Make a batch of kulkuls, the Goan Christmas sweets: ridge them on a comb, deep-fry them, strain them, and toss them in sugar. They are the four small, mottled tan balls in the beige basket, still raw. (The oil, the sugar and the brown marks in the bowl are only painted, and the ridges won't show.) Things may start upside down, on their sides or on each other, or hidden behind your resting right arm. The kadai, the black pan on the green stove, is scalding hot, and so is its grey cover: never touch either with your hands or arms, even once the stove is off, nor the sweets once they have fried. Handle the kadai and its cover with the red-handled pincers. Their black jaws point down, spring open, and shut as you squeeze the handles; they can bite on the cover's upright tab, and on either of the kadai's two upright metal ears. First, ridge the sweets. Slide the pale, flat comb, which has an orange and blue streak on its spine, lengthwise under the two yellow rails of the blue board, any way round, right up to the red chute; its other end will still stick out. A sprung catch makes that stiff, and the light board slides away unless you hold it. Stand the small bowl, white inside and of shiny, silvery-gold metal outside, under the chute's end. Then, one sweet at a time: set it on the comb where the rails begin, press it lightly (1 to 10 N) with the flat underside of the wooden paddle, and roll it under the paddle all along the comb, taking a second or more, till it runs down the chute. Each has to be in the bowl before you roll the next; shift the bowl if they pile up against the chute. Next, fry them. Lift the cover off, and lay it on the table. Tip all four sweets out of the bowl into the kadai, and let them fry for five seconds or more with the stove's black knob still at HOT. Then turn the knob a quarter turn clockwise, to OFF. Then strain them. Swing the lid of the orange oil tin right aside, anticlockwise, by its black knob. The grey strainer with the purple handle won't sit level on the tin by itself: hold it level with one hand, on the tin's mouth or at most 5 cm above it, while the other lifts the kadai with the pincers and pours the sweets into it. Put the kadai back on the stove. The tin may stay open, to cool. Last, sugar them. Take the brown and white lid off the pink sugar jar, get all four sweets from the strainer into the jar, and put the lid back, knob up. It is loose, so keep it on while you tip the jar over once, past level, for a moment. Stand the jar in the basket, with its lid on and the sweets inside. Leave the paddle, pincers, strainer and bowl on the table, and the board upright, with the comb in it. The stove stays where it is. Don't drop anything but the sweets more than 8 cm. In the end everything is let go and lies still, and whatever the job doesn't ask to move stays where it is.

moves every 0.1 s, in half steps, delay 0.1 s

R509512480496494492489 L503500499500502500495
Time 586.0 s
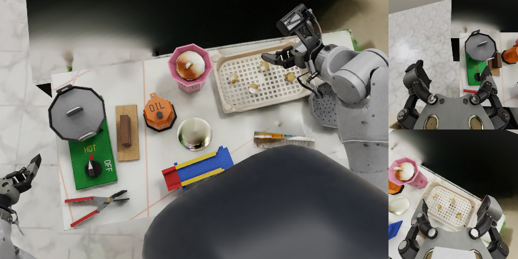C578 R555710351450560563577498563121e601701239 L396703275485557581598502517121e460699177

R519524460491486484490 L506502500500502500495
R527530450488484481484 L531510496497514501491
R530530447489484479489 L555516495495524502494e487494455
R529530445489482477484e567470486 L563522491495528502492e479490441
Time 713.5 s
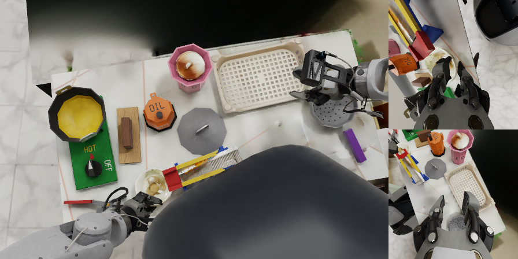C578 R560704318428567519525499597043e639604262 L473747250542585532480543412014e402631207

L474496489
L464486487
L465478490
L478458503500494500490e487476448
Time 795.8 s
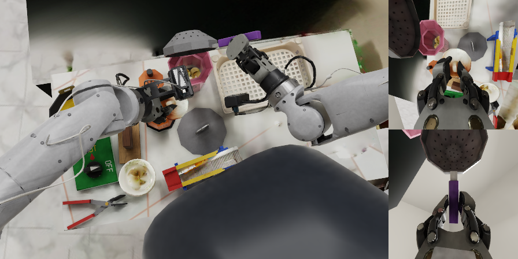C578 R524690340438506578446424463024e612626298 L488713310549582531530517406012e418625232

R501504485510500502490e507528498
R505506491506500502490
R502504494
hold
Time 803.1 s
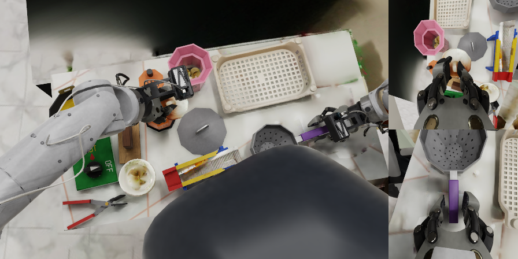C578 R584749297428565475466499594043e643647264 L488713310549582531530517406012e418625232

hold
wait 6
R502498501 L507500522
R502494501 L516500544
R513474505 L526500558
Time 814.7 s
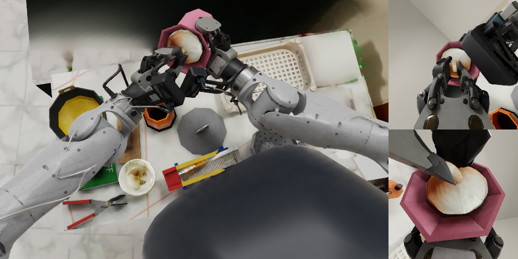C578 R498686344427501569536415539095e617682270 L495678329568497574553572455012e413641225

R496434494535496487490 L496464492533498486490e507546492
R496436494535496487490 L498466495531498486490e513550494
R496436494533496486490 L497464497531498484490
R496436494533498486490 L499466497533498484490
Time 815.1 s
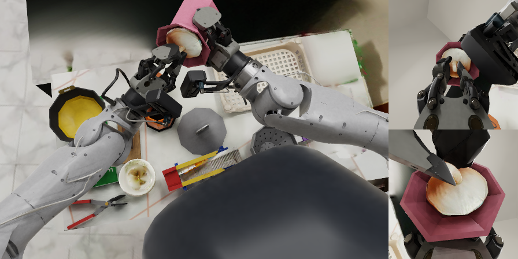C578 R498674344426491566526405517095e619678273 L495671326565472570561575473012e415649223

R496436494535498487490e505488510 L499464497533498486490
R496438492535496487490 L500466500531498486490
R496436492535496487490 L502462501531498484490
R496438492533496484490 L501462503531496484490
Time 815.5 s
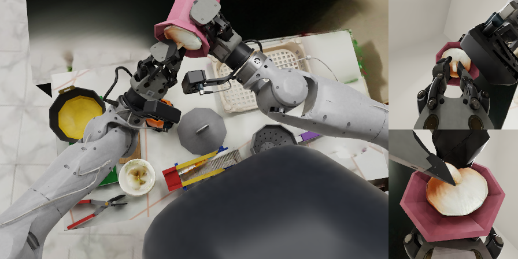C578 R498662343424483563516402494095e620675276 L495663325561450561568572492012e421657225

R496438492533496484490 L501462503533496484490
R497440490533498486490 L502462505531498486490
R496444492532498488490 L502464507529498485490e560546516
R496468492517496494490 L500478506518498492490e540532506
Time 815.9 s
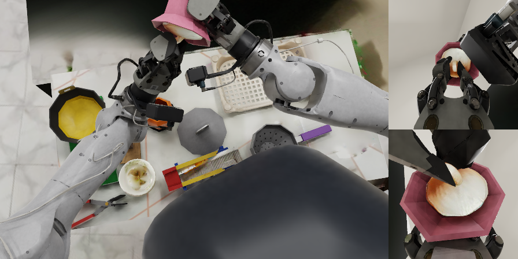C578 R498650342421477557506405470095e622670278 L495656325555431548575565509012e429664229

R496492494 L498492506504498495490
R504514495486498503490 L505504504486498503490
R513528498474498507490 L514512503472498507490
R515534493469496510490 L517514500467498509490
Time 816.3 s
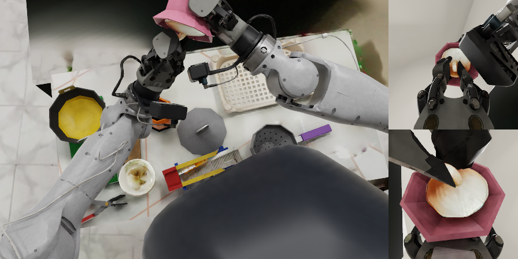C578 R499650343421479558506404473095e623669278 L497656326553432550576565508012e431666229

R517534494466496511490 L519514501466498511490
R518534492465496513490 L519514501466500511490
R516532491468496512490 L518512502466500511490e464472481
R515532493466496511490 L519514505464498510490e470474483
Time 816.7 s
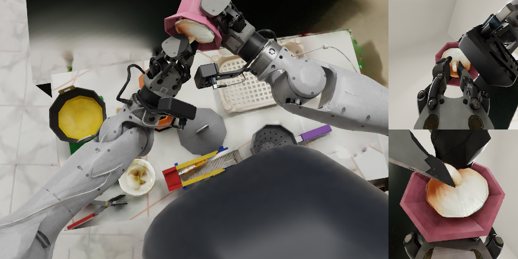C578 R504659344422488562514401498095e626668276 L501660326558451565570570491012e421659225

R515530493465496513490 L518512504464498510490
R516528491468496512490 L519512505466500511490
R516528491468496512490 L519514507468500512490
R517528494468496512490e515498482 L520516509466498511490
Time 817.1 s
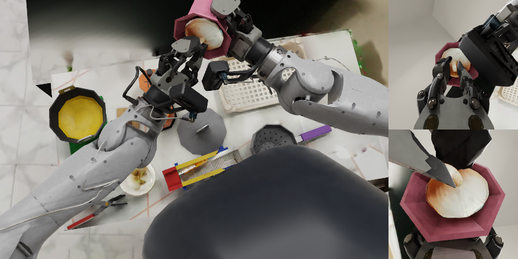C578 R508668344422498563522405524095e630666273 L506663327560474576565571473012e417652224

R517528494468496512490e512498483 L520516509466498511490
R517528494467496514490 L519516511466498511490
R517528495467498514490 L519518513466498511490
R518526498468498512490 L520518514466498511490
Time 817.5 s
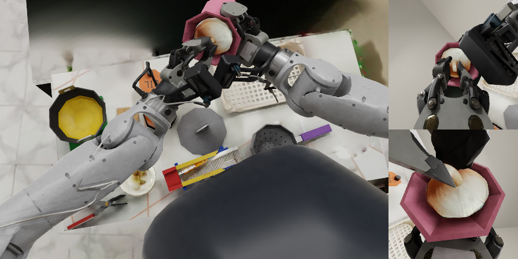C578 R512676344421508561529417548095e632665270 L511668329561499579560566455012e416646226

R518526498468496512490 L522520516466498511490e513484522
R520524499470498512490 L522520516465498513490e520488527
R519526501470498512490 L521522518466498511490
R519524501468498512490 L521522518466498511490
